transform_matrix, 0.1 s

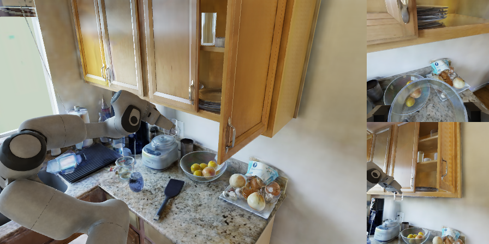R 500 221 489, 76 -29 -58, -36 -93 0, 71. Camera -247 -493 938, 70 59 -40, 64 -77 0
matrix: 0.543 -0.355 0.761 0.500 -0.203 -0.935 -0.291 0.221 0.815 0.004 -0.579 0.489; gripper: 0.071

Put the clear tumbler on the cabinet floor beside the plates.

matrix: 0.566 -0.393 0.725 0.524 -0.242 -0.919 -0.310 0.172 0.788 0.000 -0.615 0.534; gripper: 0.064
